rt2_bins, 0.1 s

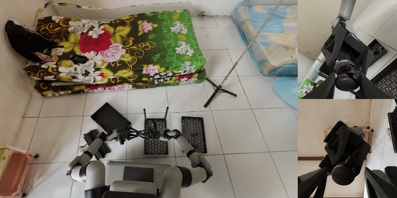R 364 7 288, 1 100 1, -1 1 -100, 54. L 364 32 287, 0 -100 1, -65 -1 -76, 34. Camera 43 -50 1379, 49 1 -87, 6 -100 2

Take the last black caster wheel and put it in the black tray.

0 128 128 128 128 126 128 102 128 128 128 128 128 128 255
